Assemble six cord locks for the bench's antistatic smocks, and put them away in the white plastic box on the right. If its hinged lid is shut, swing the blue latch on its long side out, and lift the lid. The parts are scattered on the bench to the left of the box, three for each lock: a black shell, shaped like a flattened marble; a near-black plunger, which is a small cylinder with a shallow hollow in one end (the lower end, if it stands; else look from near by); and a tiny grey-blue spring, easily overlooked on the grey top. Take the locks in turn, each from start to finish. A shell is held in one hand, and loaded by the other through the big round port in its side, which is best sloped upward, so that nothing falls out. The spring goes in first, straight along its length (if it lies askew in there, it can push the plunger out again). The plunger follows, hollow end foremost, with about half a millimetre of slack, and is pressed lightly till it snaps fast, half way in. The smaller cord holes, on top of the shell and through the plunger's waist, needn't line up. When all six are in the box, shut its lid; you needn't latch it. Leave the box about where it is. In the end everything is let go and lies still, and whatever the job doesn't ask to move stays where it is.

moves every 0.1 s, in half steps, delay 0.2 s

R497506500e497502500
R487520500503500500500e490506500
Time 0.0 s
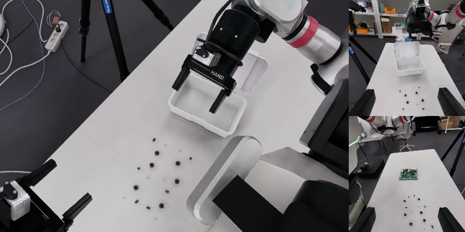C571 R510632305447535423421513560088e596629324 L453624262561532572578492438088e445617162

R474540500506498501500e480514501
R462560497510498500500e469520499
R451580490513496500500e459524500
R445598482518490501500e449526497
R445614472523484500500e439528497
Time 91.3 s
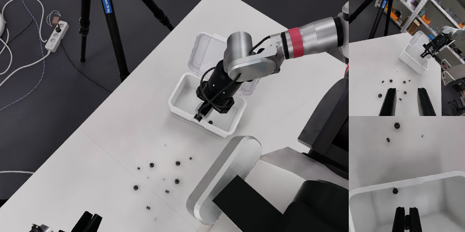C571 R530704326479596479419495558006e598611335 L452668244536530589578439489028e478635149

R535512515502488493495e503494500
R516504508e501498502
R504500502
hold
hold
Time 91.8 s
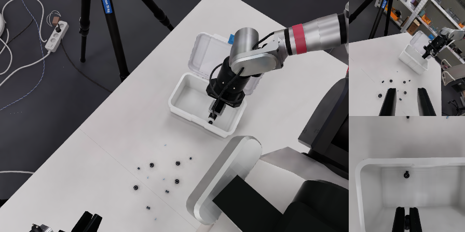C571 R539707331488597480412499548006e599609335 L452668244536530589578439489028e478635149

hold
R498512501
R498524501
R497518500
R497518500
R498526501
R499530498
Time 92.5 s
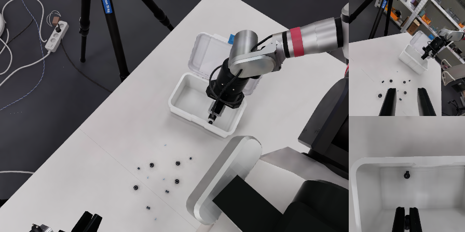C571 R539710331488597479412499548006e598612334 L452668244536530589578439489028e478635149

R497530500
R497530500
R497530500
R497520500
R497520500
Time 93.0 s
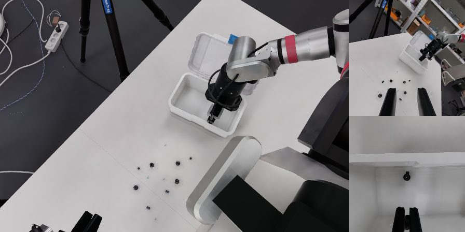C571 R540717331488597479412499548006e596617332 L452668244536530589578439489028e478635149

R498526501
R497530500
R497530500
R497530500
R497530500
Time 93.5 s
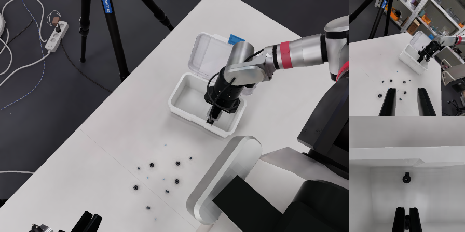C571 R539724331488597479412499548006e594622330 L452668244536530589578439489028e478635149

R497520500
R497518500
R497522500
R497514500500498500514
R497504500500498500513
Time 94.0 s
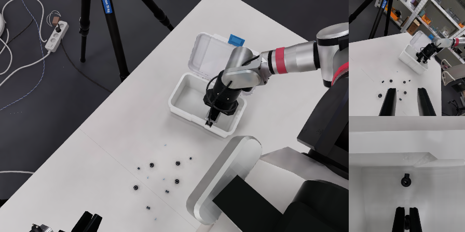C571 R539730331488597480412499548006e592625329 L452668244536530589578439489028e478635149

R497500500500500500510
hold
hold
hold
R499488498
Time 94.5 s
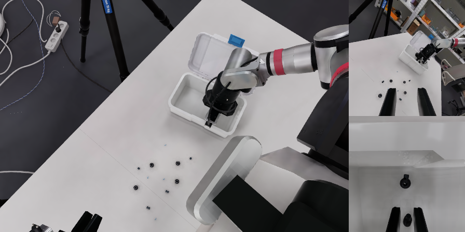C571 R539731331488597480412499547017e591626329 L452668244536530589578439489028e478635149

R502476499
R502470503
R505472503
R502482503
R504480502500500500510
R503474500500500500510
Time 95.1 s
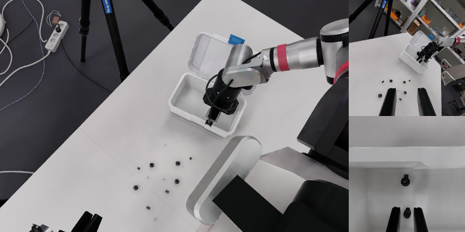C571 R539725331488597479412499547017e593623330 L452668244536530589578439489028e478635149

R502470503500500500506
R501470502
R501470502
R503472500
R503472500
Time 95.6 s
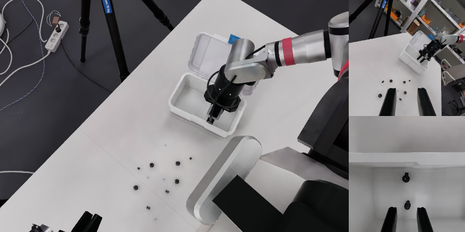C571 R539719331488597479412499547027e595618332 L452668244536530589578439489028e478635149

R503470500
R501470502
R501470502
R501470502
R503472500
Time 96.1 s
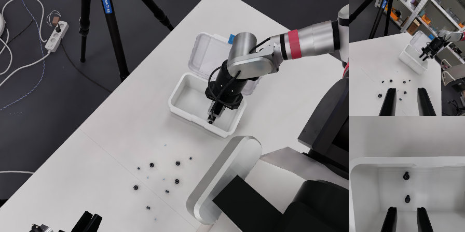C571 R539711331488597479412499547027e597613334 L452668244536530589578439489028e478635149

R503484500
R501494502
hold
hold
hold
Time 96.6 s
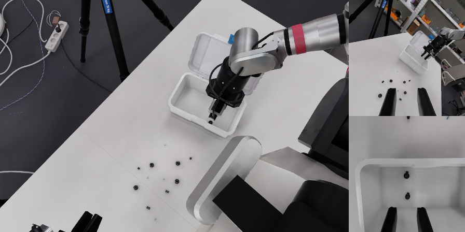C571 R539707331488597479412499547027e598610335 L452668244536530589578439489028e478635149

R499498498e500500500
R492494483498504497500e497502500
R481488467495508497500e493508501
R470482452492510496500e487512500
R466476441492510493500e483516501
R462470436492510493500e478518502
R462464433494512492500e476520501
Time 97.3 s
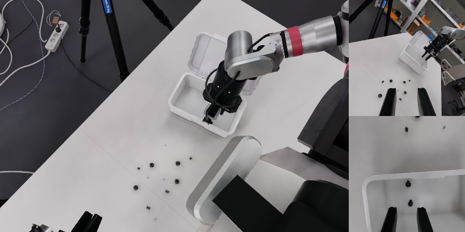C571 R535704323490597476416505553027e597611335 L452668244536530589578439489028e478635149

R466462435495514491500e476520501
R466460438497514492500e473518501
R472460446501512494500e473516501
R477462452503512495500e476516501
R480466459502512496500e476514501
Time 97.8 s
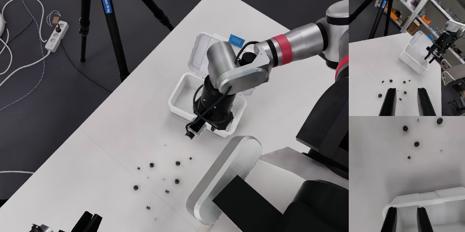C571 R527694307495596473424514564027e591616336 L452668244536530589578439489028e478635149

R482472468503508498500e478512502
R490478477503506498500e483510501
R493486485e490506500
R495496494e496502501
R496500498
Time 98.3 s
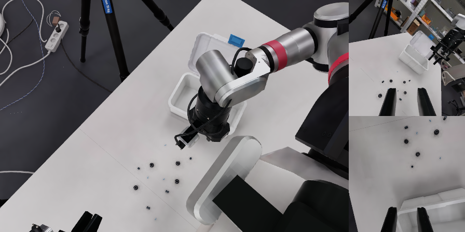C571 R524687299496597475431515571027e586618336 L452668244536530589578439489028e478635149

hold
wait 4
R497504500500504500500e499504498
R492518496500512497500e492516493
R484536490501522494500e483530485
R478554482501530492500e473544478
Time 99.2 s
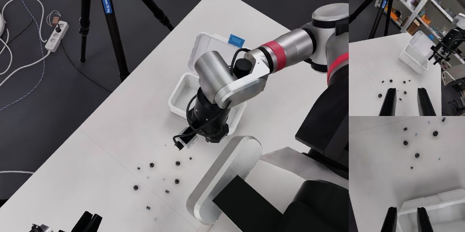C571 R523688298496597476433515573027e584620335 L452668244536530589578439489028e478635149

R474568474503536488500e464554470
R471576464504538486500e456560461
R471580454507540487500e451562455
R472582446509540485500e448558447
R473580437510536487500e444556442
